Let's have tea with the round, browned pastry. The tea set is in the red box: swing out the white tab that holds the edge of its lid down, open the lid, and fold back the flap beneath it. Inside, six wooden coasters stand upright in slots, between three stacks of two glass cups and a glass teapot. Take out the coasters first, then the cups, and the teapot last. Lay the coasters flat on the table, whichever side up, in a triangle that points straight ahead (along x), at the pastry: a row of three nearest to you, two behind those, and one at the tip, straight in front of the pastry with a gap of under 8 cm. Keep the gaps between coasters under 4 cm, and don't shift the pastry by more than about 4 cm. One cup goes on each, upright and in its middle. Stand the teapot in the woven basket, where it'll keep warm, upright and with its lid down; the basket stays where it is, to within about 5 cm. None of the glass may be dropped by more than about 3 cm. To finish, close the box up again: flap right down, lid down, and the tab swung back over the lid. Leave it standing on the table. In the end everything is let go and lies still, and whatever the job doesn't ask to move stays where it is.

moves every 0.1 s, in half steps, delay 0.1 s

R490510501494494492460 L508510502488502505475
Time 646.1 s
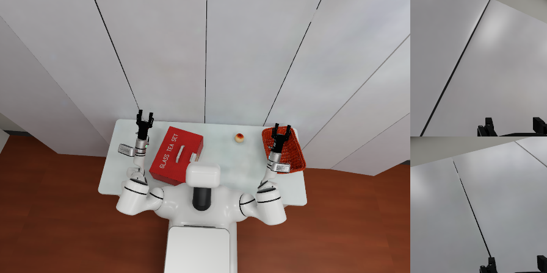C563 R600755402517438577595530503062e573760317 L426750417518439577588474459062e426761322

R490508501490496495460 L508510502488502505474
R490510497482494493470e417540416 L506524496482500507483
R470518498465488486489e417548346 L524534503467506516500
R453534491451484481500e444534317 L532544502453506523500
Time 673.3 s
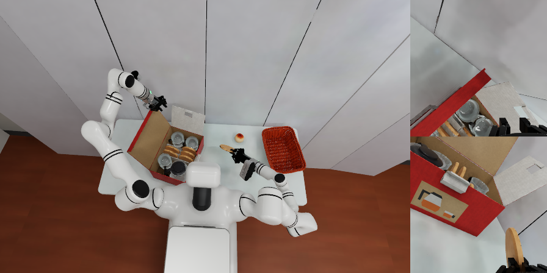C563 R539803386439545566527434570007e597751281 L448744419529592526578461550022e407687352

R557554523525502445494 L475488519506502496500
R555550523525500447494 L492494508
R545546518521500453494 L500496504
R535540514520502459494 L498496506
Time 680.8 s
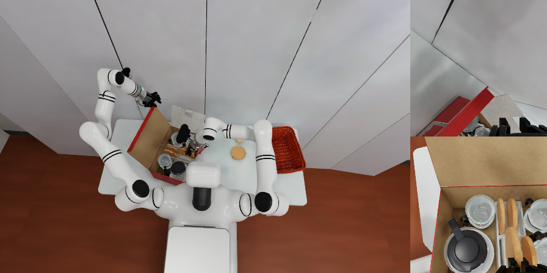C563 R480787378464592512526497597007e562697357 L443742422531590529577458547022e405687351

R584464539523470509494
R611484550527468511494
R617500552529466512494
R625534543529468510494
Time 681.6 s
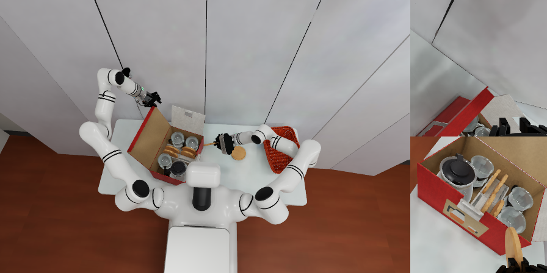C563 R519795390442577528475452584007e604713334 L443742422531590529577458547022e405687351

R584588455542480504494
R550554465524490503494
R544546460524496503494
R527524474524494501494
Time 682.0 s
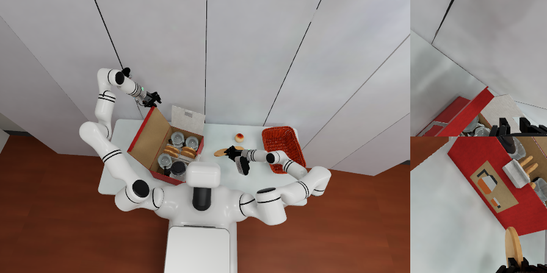C563 R531807385437567540465430562007e612728313 L443742422531590529577458547022e405687351

R537548450518496501494
R527524472524492501494
R533544448522496503494
R529538450534490500494
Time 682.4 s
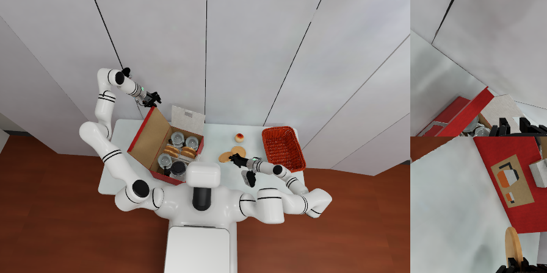C563 R538813378436562546460422548007e610738297 L443742422531590529577458547022e405687351

R521552451522496503494
R504546468512500505494
R497540488506500506494
R494540496
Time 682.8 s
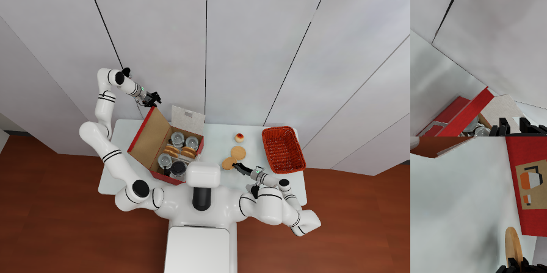C563 R543824370435554553458416533007e599749282 L443742422531590529577458547022e405687351

R492520502
R492502504
hold
hold
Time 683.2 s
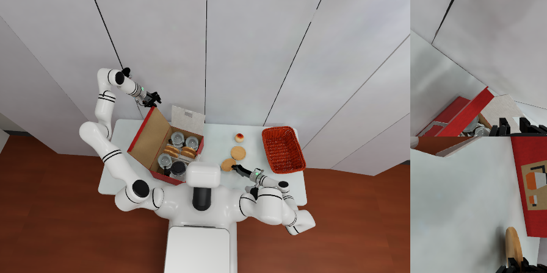C563 R542827371434553553459415533007e596752283 L443742422531590529577458547022e405687351

hold
R502514500500500500522
R504528498500500500522
R511520487500500500517
R519504483
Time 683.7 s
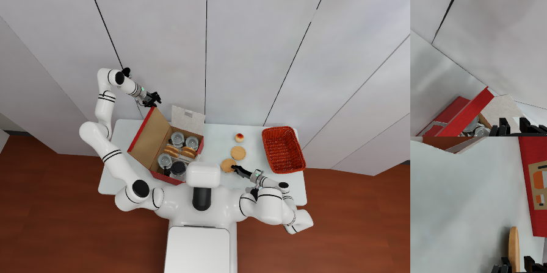C563 R543831370434553553458415533028e595753283 L443742422531590529577458547022e405687351

R531486474
R537472472
R525464483496504500500
R514466493492506500500
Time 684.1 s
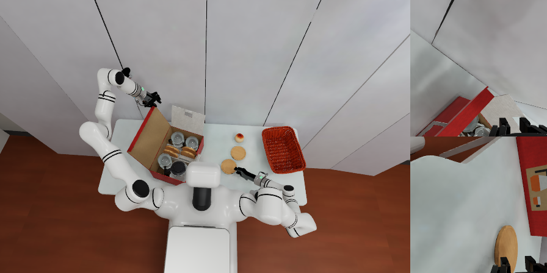C563 R549826365434553553459415535028e598750281 L443742422531590529577458547022e405687351

R487476515482508499500
R474488531474514499500
R457484554472514498500e544470574
R467484548478512497500e536472572
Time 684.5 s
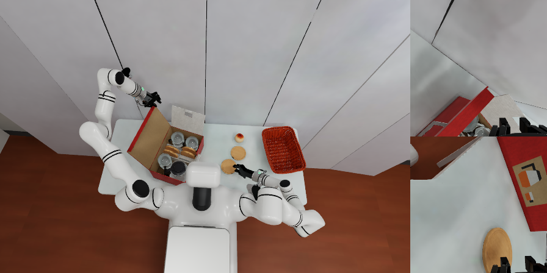C563 R544823368438561549465422552028e604745283 L443742422531590529577458547022e405687351

R463478552484508495500
R466484544482510497500
R457470552484508497500
R460474546484508497500
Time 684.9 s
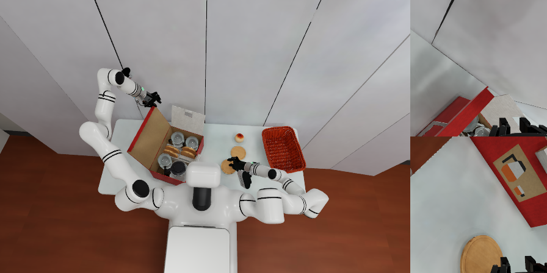C563 R536820378443570543474435571028e609738303 L443742422531590529577458547022e405687351

R439466559476512497500
R437466550472516498500e459510588
R432460540480512497500
R455478515484508497500
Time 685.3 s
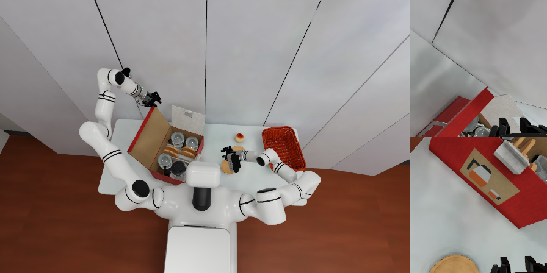C563 R525814387449578536482450585028e604737320 L443742422531590529577458547022e405687351

R465480514490506499500
R453470513482514499500
R435454518476520497500
R405434515472526496500
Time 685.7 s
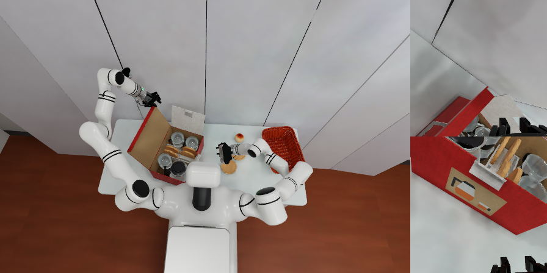C563 R518810390453582531490460591028e597736330 L443742422531590529577458547022e405687351

R394430508466532492500
R389442492470528494500
R399462478472526494500
R426486474480520493500
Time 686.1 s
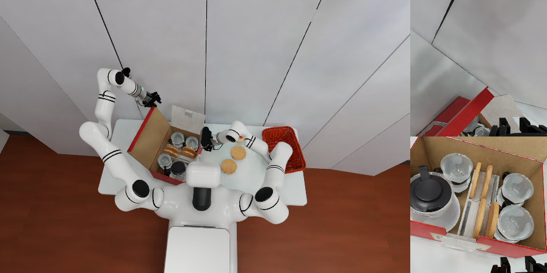C563 R499799391463590521513482598028e577730348 L443742422531590529577458547022e405687351

R445496479488512497500
R461510478488512497500
R461514478486514497500
R455520474486514497500
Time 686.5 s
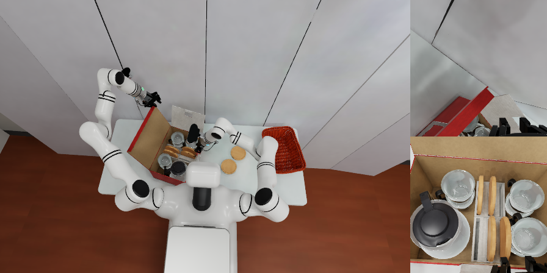C563 R489799387468594515524492597028e563727352 L443742422531590529577458547022e405687351

R452524473484516497500
R469516482490508499500
R485504491
hold
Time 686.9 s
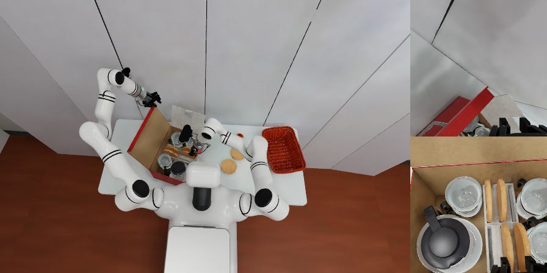C563 R482803383471595510532500595028e554728352 L443742422531590529577458547022e405687351

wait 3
R492520500500500500492
R486542501500500500492
R484552501500500500495
R484548501
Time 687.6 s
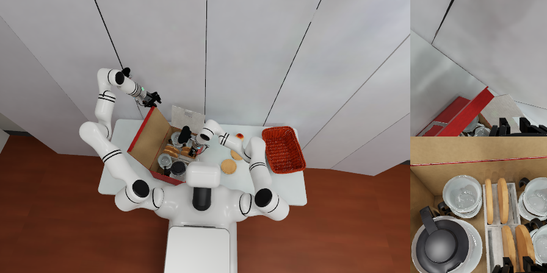C563 R480809384471595510532500595020e552729352 L443742422531590529577458547022e405687351

R492528498
R498510496e496494502
Re498492504
R500498504
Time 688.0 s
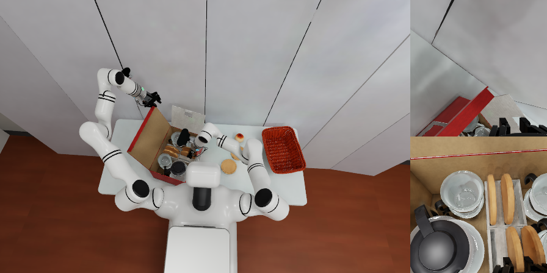C563 R479813384471595510532500595020e550731351 L443742422531590529577458547022e405687351

hold
hold
hold
hold
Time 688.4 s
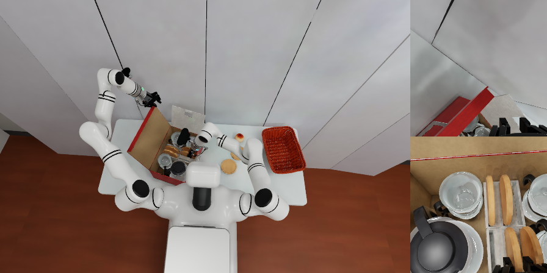C563 R479812384470595510532500595020e550730351 L443742422531590529577458547022e405687351

R500500500500500500480
R500500500500500500480
R500500500500500500490
R500500500500500500494
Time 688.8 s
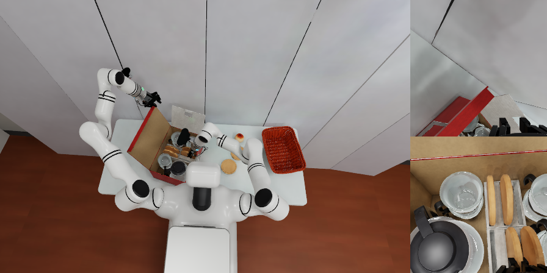C563 R479812384470595510532500595007e550730351 L443742422531590529577458547022e405687351

R500500500500500500494
R500500500500500500494
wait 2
R500476500
R500452500
R500424502
R502414502
